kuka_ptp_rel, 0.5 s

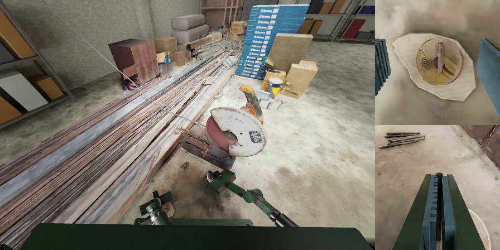R joints 105 -71 -133 -71 56 13 -32, 538 -122 91, 67 55 -50, 63 -78 -1, 3. L joints -74 -90 150 -111 34 99 -78, 356 188 126, 30 14 -94, 44 -90 0, 59. Torso joints 194. Base. Camera 141 -2 939, 72 3 -70, 2 -100 -3

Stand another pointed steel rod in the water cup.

R: PTP_REL {A1 1.71, A2 0.44, A3 -3.64, A4 2.54, A5 2.58, A6 -2.85, A7 -0.21}
R: GRIP(18.3)
L: GRIP(60.0)
